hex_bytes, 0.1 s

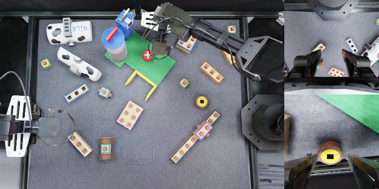R 76 809 367, 2 97 25, -99 -1 14, 53. L -314 653 -9, 1 100 0, 1 0 100, 53. Camera 844, 0 99 12, 100 0 0

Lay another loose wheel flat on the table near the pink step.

80680B7FE800800800000800800800800800800000
